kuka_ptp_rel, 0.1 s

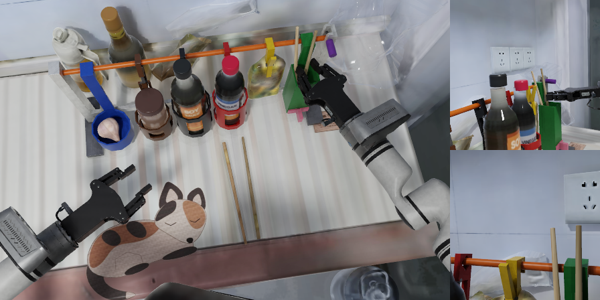R joints 41 80 -137 -71 41 -19 29, 563 -72 190, 73 68 -10, 68 -74 -3, 28. L joints 49 -109 78 124 61 63 266, 269 194 208, 81 -57 -13, -58 -81 -4, 39. Camera 137 6 892, 31 7 -95, 21 -98 0

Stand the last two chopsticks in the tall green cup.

R: PTP_REL {A1 -3.09, A2 -2.13, A3 0.61, A4 -3.60, A5 -0.10, A6 -0.20, A7 -0.71}
R: GRIP(30.9)
L: GRIP(39.8)
